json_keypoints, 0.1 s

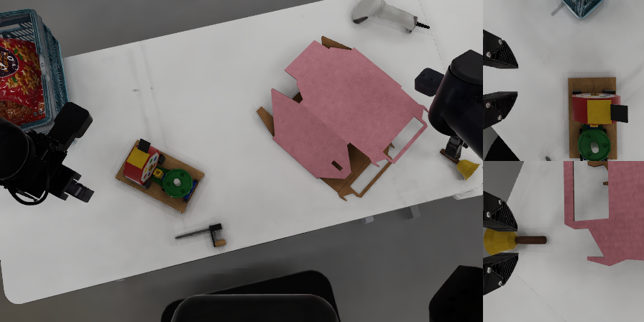R 317 -590 70, -29 -18 -94, 53 -85 0, 27. L 407 275 195, 0 -1 -100, -68 -74 1, 29. Camera 140 -7 1170, 24 -6 -97, -25 -97 0
{"right": {"points": [351.6, -567.6, 182.5, 304.1, -569.8, 69.8, 329.3, -609.8, 69.9]}, "left": {"points": [407.6, 277.3, 315.1, 390.4, 257.3, 195.4, 423.8, 293.7, 194.7]}}

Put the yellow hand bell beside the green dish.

{"right": {"points": [350.4, -568.0, 173.6, 302.5, -569.9, 61.0, 328.1, -610.5, 61.0]}, "left": {"points": [407.5, 276.9, 315.0, 390.1, 256.8, 195.4, 423.9, 293.6, 194.7]}}
